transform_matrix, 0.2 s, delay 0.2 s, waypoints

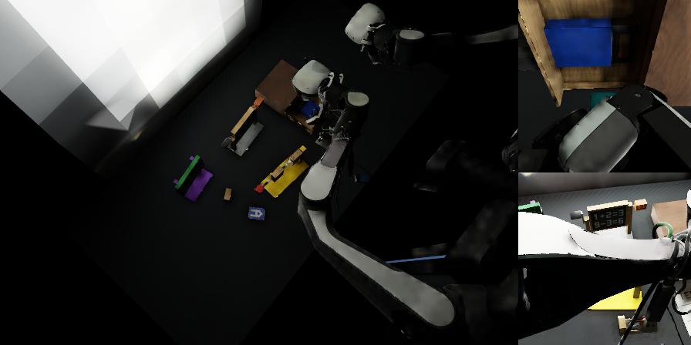R 405 -348 184, 1 7 -100, 92 -38 -2, 49, tips -47 -109 67, -48 -35 73, -30 -74 2, -42 -74 -12, -52 -71 -29. L 463 -214 84, 3 -51 -86, 100 4 1, 27, tips 11 -95 77, 11 -42 79, 18 -73 14, 36 -72 6, 55 -70 -2. Camera 239 317 1011, 19 -21 -96, -76 -65 0
right matrix: 0.380 0.925 0.009 0.405 0.922 -0.380 0.067 -0.348 0.066 -0.017 -0.998 0.184; gripper: 0.049; thumb: -0.047 -0.109 0.067; index: -0.048 -0.035 0.073; middle: -0.030 -0.074 0.002; ring: -0.042 -0.074 -0.012; little: -0.052 -0.071 -0.029
left matrix: -0.026 0.999 0.031 0.463 0.860 0.039 -0.508 -0.214 -0.509 0.014 -0.861 0.084; gripper: 0.027; thumb: 0.011 -0.095 0.077; index: 0.011 -0.042 0.079; middle: 0.018 -0.073 0.014; ring: 0.036 -0.072 0.006; little: 0.055 -0.070 -0.002

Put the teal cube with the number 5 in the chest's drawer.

right matrix: 0.445 0.892 0.083 0.411 0.877 -0.452 0.160 -0.367 0.180 0.001 -0.984 0.191; gripper: 0.056; thumb: -0.047 -0.108 0.067; index: -0.048 -0.036 0.073
left matrix: -0.032 0.999 0.025 0.459 0.868 0.040 -0.496 -0.215 -0.496 0.005 -0.868 0.054; gripper: 0.000
